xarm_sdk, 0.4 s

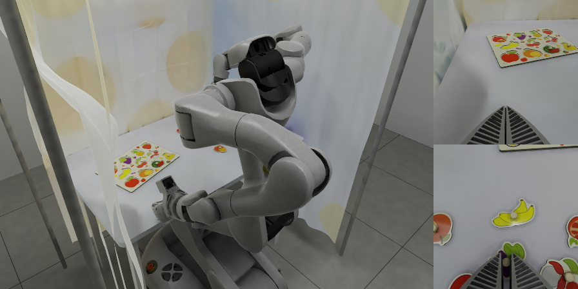R 315 -257 23, -4 34 -94, 99 12 0, 10. L 44 238 61, 79 -8 -60, -10 -99 0, 0. Base. Camera -710 673 895, 59 -57 -56, -69 -72 0
right.set_servo_cartesian([315.2, -257.1, 23.4, -180.0, -20.0, 96.7])
right.set_gripper_position(71)
left.set_servo_cartesian([44.4, 238.0, 61.1, 179.8, -53.0, -5.8])
left.set_gripper_position(0)
base.move(0.0, 0.0, 0.0)

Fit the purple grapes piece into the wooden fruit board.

right.set_servo_cartesian([314.5, -245.2, 46.1, -179.3, -20.1, 96.0])
right.set_gripper_position(28)
left.set_servo_cartesian([44.5, 238.1, 61.3, 179.9, -53.0, -5.8])
base.move(-0.1, 0.0, 0.0)
